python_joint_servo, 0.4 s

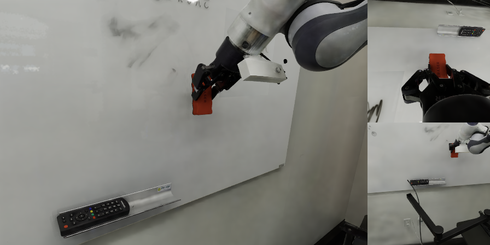R joints 13 -16 4 -141 -39 158 58, 556 158 505, 64 -7 -76, 15 99 3, 52. Camera 172 644 574, 66 -71 -23, -72 -69 5
arm.servo_j([0.228, -0.283, 0.072, -2.456, -0.682, 2.761, 1.013])
arm.gripper.move(0.052)

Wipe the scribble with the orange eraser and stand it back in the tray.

arm.servo_j([0.215, -0.126, 0.133, -2.372, -0.751, 2.736, 1.146])
arm.gripper.move(0.012)
